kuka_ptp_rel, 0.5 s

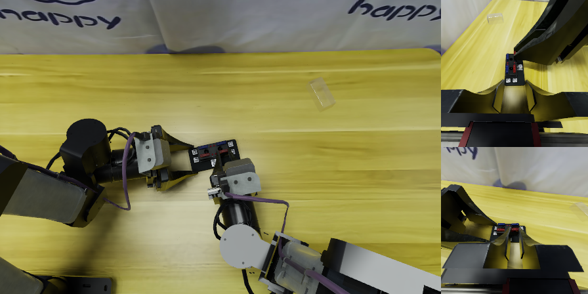R joints 70 122 34 79 55 8, 266 14 47, 96 25 -10, 25 -97 0, 18. L joints -19 113 20 67 56 22, 260 82 18, 21 -95 -24, -98 -22 0, 50. Camera 143 11 629, 23 2 -97, 3 -100 -1

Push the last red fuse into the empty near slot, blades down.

R: PTP_REL {A1 -0.09, A2 0.83, A3 -0.22, A4 -0.08, A5 -0.08, A6 -0.01}
R: GRIP(4.0)
L: PTP_REL {A1 -0.03, A2 0.01, A3 -0.04, A4 0.07, A5 -0.03, A6 -0.03}
L: GRIP(34.8)
